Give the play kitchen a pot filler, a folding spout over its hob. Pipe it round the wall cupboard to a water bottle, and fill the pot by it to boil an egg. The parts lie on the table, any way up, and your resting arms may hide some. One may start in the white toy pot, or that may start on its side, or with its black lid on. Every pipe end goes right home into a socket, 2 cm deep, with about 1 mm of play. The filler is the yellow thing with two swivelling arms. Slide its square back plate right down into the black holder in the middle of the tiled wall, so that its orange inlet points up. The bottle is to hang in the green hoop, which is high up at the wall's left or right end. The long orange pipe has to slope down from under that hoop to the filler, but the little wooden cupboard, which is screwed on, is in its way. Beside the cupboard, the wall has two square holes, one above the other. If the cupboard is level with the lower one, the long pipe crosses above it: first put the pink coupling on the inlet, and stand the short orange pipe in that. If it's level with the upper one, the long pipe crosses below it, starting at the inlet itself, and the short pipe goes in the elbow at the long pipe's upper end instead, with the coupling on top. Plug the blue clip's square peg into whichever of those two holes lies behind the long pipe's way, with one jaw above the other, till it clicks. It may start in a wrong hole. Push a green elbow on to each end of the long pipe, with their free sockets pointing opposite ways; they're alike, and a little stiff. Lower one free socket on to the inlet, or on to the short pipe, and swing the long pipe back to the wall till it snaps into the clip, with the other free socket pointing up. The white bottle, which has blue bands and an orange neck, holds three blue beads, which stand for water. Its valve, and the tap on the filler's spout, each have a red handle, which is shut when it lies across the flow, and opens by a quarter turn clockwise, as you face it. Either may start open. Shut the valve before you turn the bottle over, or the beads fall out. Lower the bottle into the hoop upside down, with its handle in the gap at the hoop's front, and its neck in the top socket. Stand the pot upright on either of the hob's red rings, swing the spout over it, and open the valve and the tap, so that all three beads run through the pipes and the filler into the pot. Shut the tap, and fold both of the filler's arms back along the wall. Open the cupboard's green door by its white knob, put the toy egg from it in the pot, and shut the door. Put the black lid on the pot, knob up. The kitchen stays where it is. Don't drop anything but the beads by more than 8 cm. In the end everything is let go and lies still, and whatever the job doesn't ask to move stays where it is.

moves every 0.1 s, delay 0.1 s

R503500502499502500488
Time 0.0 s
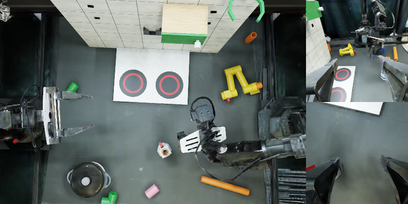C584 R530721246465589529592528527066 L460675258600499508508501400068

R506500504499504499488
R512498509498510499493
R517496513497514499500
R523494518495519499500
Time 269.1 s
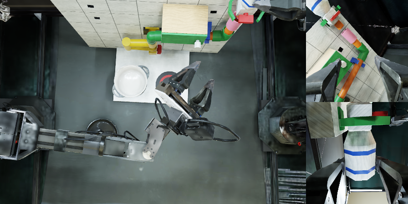C584 R548618310403524509491502400046 L532653281562506578561559447058

R500505500 L498484499500501496500
R500504500 L498483498500501496500
R500502501 L498483498500501496500
L497483499500501496500
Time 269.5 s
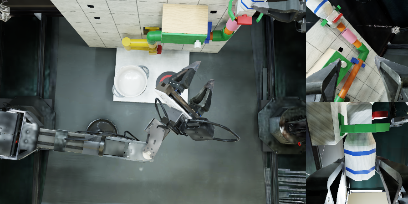C584 R548620310403524509491502400046 L532653281562505578561559447058

L497483500500500496500
L497483500500500496500
L497483499499500496500
L498483499500501496500
L498483498500501496500
L498484499500501497500
L497483500500500496500
L497483500499500496500
L498484500500500497500
L497484499500501496500
L498483499500501496500
L498483500500501497500
L497484499500500497500
L496483500500500496500
L497483499500500496500
L497483500500500496500
L497483500500501496500
L497483499500501496500
L498484499500500496500
L497483499500500496500
L497483499500500496500
L498484499500501496500
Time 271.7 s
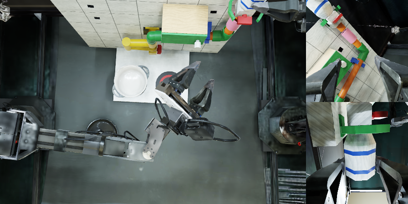C584 R548620310403524509491502400046 L532653281562505578561559447058

L498484499500501496500
R499500500 L497483499500501496500
L497483500500500496500
R499501499 L497483499499500496500
R498502498 L497483500499500496500
R499501499 L497484499500501497500
R499502498 L497483500500501496500
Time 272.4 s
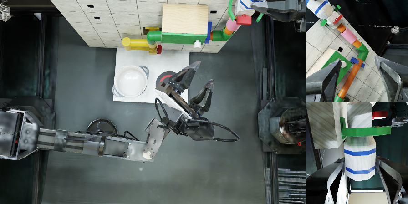C584 R548621310403524509491501400046 L532653281562506578561559447058

R499502498 L497483500500500496500
R499503498 L497482499500500496500
R499503498 L497482498500501496500
R499504497 L497483500500501497500
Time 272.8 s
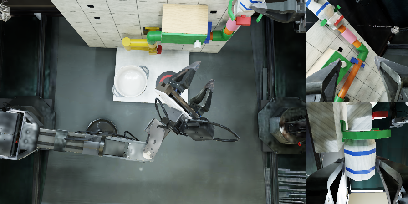C584 R548622310403523509491501400046 L532653281562506578561559447058

R499505496 L497483500500500497500
R499506497 L497482499500500496500
R499506496 L497483499500500496500
R499506496 L497483500500501496500
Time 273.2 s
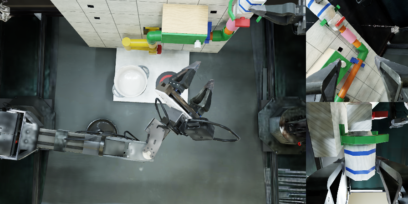C584 R548623310403523509491501400046 L532653281562506578561559447058

R499506496 L497483500500501496500
R499506496 L498483500500500496500
R498505496 L497482499500500496500
R498504496 L497483499500500496500
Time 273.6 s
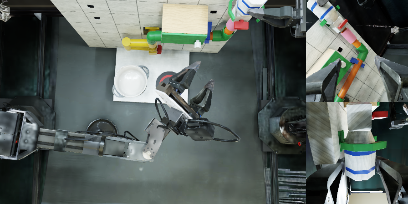C584 R548626309403523510490501400046 L532653281562506578561559447058

R499504497 L497483499500501496500
R499505497 L497483499500501496500
R499504497 L497483500500500496500
R499504497 L497482499500500496500
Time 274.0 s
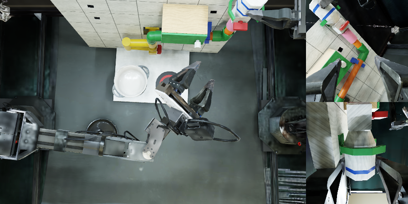C584 R548626309403523510490502401046 L532653281562506578561559447058

R499503497 L498483499500501496500
R500500500500500500490 L497484499499501496500
R500500500 L497484500500500496500
L497483499500500496500
L497483499500500496500
L497484500500500496500
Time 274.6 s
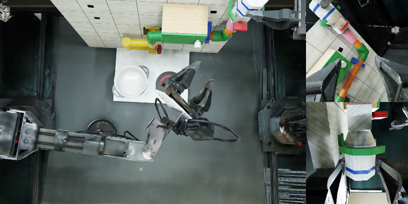C584 R548626309403522510490502401046 L532653281562506578561559447058

L498484499500501496500
R500499499500500500519 L498484499500501496500
R500499499500500500519 L498483498500501496500
R500499500500500500517 L497483500499500496500
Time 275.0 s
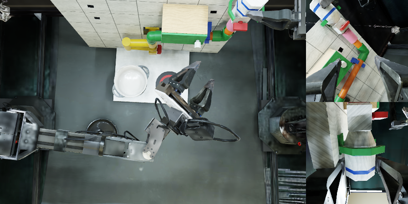C584 R548626309403522510490502400061 L532652281562505578561559447058

R500499500 L497483499499500496500
R501498500 L497484499500501496500
R501498500 L497483500500501496500
R507496499 L497483499500501496500
R513494499 L497483499500500497500
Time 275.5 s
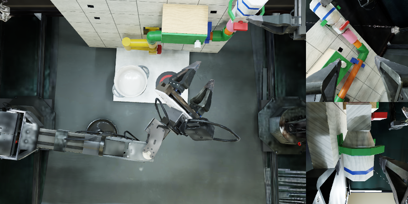C584 R549626308403523509491502400064 L532653281562506578561559447058

R524490499 L497484499500500497500
R530487497 L497483499500500496500
R530485495501503502500 L496484499500500496500
R528487493500505503500 L495484499499500496500
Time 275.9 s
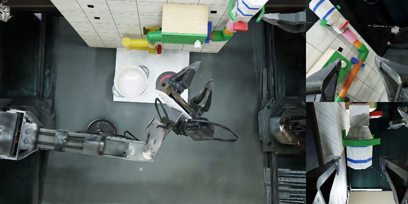C584 R557624309403523510490502401064 L532653281562506578561559447058

R518491491497510505464 L490493495498498494500
R510497490494513507464 L484500492497495492500
R502501490494514508477 L477509488497493490500
R499502491494514509495 L473514487497492490500
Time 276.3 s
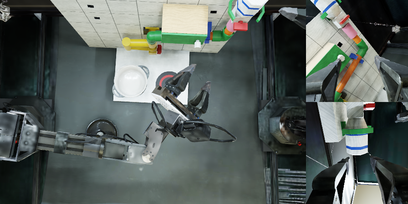C584 R562622305405516525474496404029 L527658278557505582568552449058

R497503493494513508500 L474514489497492490500
R495504491493511509500 L473515491496491490500
R493504489493509510500 L472518492496490489500
R493504489493509511500 L472521492496489490500
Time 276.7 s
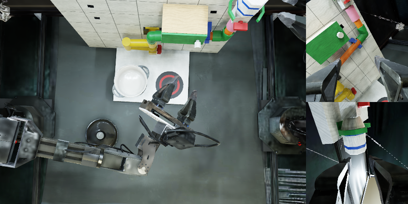C584 R561622302407509537462487408029 L519666275549504587578543454058

R492504486492507512500 L473524495495488490500
R491505485490506513500 L473525498495488489500
R491505486490505511500 L476522500495490490500
R489505484490503512500 L478522506495489490500
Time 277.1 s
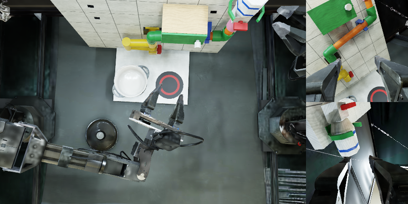C584 R558622296411499545457472414029 L510678274536504593589530465058

R487506483489501512500 L479525510494488489500
R487506484489499511500 L482523512495489490500
R487506484488498510500 L485523518496489491500
R487506484487498510500 L486524525495489491500
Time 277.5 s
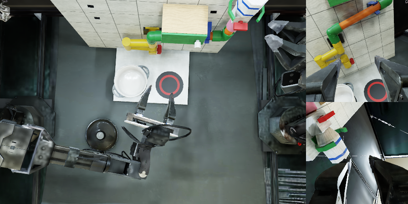C584 R554623290411493545462456419029 L504688278524507597595517475058

R486507484487497510500 L487525529495489491500
R487508485487497509500 L490523531495490491500
R488509488486498508500 L493523533496490492500
R488510489486498508500 L495522534496490492500
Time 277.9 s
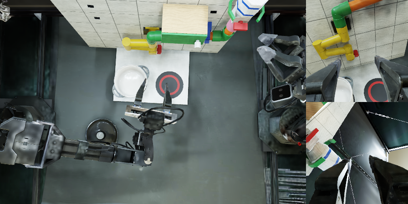C584 R550624285411490544469442425029 L501698286515510598598508484058

R492507492491499505500 L497512523497493495500
R492508495489500505500 L500510524497494494500
R492510498485502506500 L503511527497495493500
R492510497487501505500 L502509526498495494500
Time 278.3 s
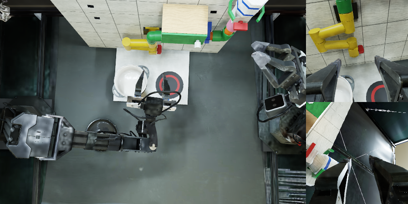C584 R548625283412489546475428435029 L500707296507514599600503492058

R493511501486503506500 L501504524499496495500
R496513508483507506500 L502503521499497496500
R496515511481509507500 L503500517500499497500
R497514511481510507500 L502498515
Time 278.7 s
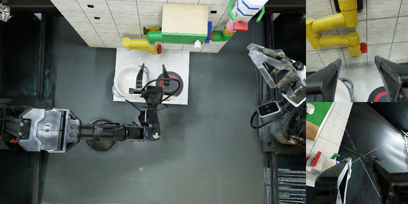C584 R548627285416490554477417449029 L500711302504515599600502495058

R499513512482512508500 L502493512
R498512510482512508500 L502493508
R496509507483513508500 L501492505
R494507505484514508500 L501492504
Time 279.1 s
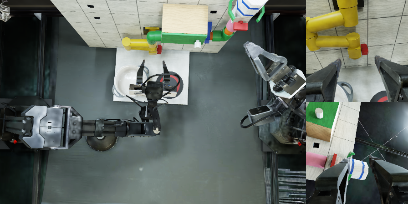C584 R547632290428498569479405476029 L500712304504515599600502495058

R491506501485515508500 L501491504
R490506499486516508500 L501492503
R491506498489518507500 L501491503
R492506498491519506500 L501490503
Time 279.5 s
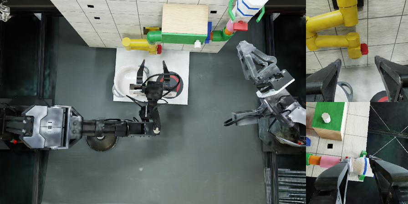C584 R545636291441506581483402495029 L500712304505515599600502495058

R495504498494520506500 L501490503
R497503498495521506500 L501490503
R500501498498522507500 L501490503
R501500497499522507500 L501490503
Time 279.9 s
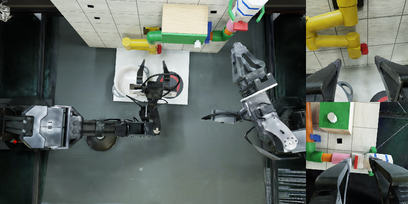C584 R544640291468511594488401507029 L500712304505515599600502495058

R503498496501522507500 L501491503
R505497496502522507500 L501492502
R505496496503520507500 L501493501
R505496496503518507500 L501492500
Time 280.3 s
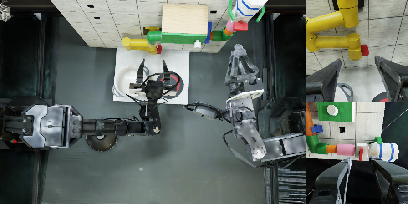C584 R545641291491510599493401509029 L500712305504514599600502495058

R504495500504513506500 L501492500
R504495504504509505500 L501492500
R503494505503506504500 L501492500
R503493507503503504500 L501492501
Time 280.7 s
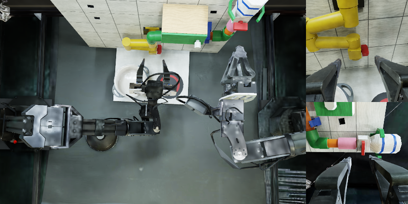C584 R546642291503508600496400508029 L500712305504514599600502495058

R502493507503501504500 L501493500
R502493508503500504500 L501493500
R502493507503500503500 L501494500
R502494506503500502500 L501495500
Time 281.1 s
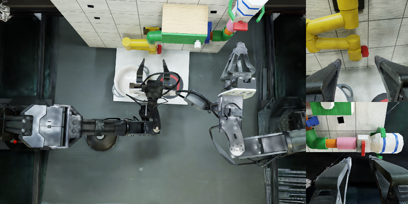C584 R546642293504508600497400508029 L500711305504514599600501495058

R503494504503500502500 L500497500
R502493502503499503500
R502494502503500502500
R502494501502500502500
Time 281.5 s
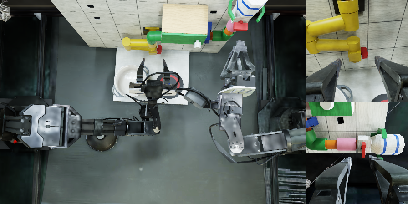C584 R546642294504508600497400508029 L500710305505514599600500495058

R503493501502500503500
R502493501502500503500
R502493501503500503500
R502493501503500502500
R503493501503500503500
R502493501503499503500
R503492501503500503500
R502493501502500503500
R502492501502500503500
R503493501502500503500
R502493501502500503500
R502493501503499503500
R502493501503500503500
R502493501503500503500
R502492501503500503500
R502493501502500503500
R502493501502500503500
R502493501503500503500
R502493501503499503500
R502493501503499503500
R502493501502500503500
R502493501502500503500
R503493501503500503500
R502493501502500503500 L501502500
R502492501503500503500 L501504501
R502493501502500503500 L502506501500500499500
R502493501502500503500 L502510501500500498500
R502493501502500503500 L502513503
R502492501503500503500 L502516504501500499500
R501493501503500502500 L502515508
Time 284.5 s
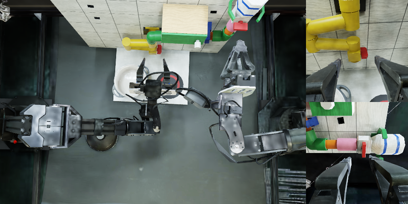C584 R547642294504508600497400508029 L500711306505514599600496496058

R502492501503500503500 L502514510
R502492501503500503500 L502511513
R502493501502500503500 L502510516
R502493501502500503500 L502510516
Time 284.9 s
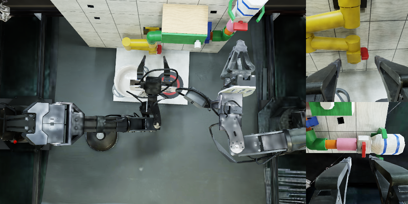C584 R547642294504508600497400508029 L501713310505513599600496496058

R502492501503500503500 L502510515
R502492501503500503500 L502509509
R502492501503500503500 L502508507
R502493501502500503500 L503509507
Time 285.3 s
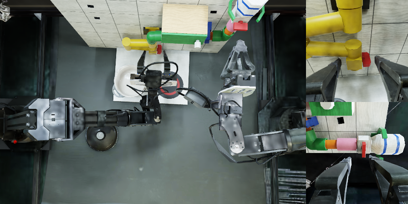C584 R547642294504508600497400508029 L501713313505513599600496496058

R502493501502500503500 L502509507
R502493501502500503500 L501509508
R502493501503500503500 L501509508
R502492501503500503500 L502508506
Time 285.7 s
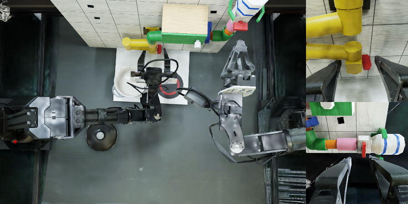C584 R547642294504508600497400508029 L501714316505513599600496496058

R502493501502500503500 L502508505
R502493501502500503500 L501508503
R501493501503499503500 L501507502
R502492501503500503500 L502508501500501501460
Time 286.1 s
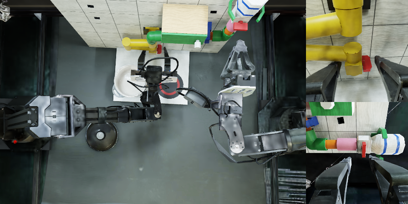C584 R547642294504508600497400508029 L501714316505513599600496496058

R502492501503500503500 L501507502500501501460
R502493501502500503500 L501508502500500501460
R502493501502500503500 L501506502500500501460
R502492501503500503500 L501507501500500502460
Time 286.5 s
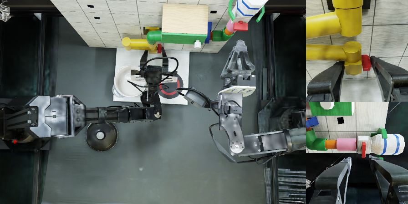C584 R547642294504508600497400508029 L501714316505514599600495496043

R502492501503500503500 L500507502500500502460
R502492501503500503500 L501507502
R502492501503500503500 L500508502
R502493501502500503500 L501507501
R502494501502500503500 L500507501
R502495501 L500507502
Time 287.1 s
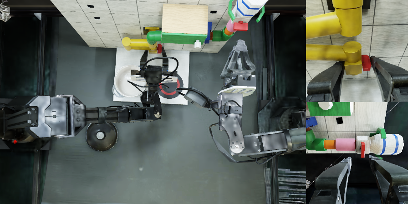C584 R547642294504507600497400507029 L501714316505514599600495496043

R502495501 L500507502
R502494501 L500507502
R501495500 L501507501
R502495501 L500507502
R502494501 L500507502
R502494501 L500507502
R502495500 L501507501
R502495501 L500508502
R502495501 L500507502
R502495501 L501507501
R501495501 L501507501
R501495500 L500508501
R502495500 L500507502
R501495501 L500507502
R502495501 L500507502
R501495500 L501507502
R501495501 L500507501
R501495500 L500507502
R501495500 L501507501
R501495501 L500508502
R502495501 L500507500500503501490
R502495500 L500507497500506501490
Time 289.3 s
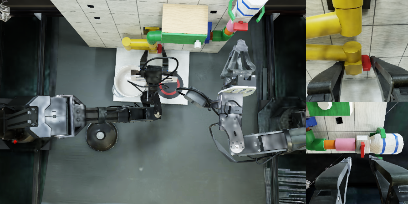C584 R547642294504507600497400507029 L502714316506513599600495495043

R502495500 L498507490500512503490
R501495500 L496506484500517503490
R501495501 L494506479500521503490
R501495500 L493505477501522502490
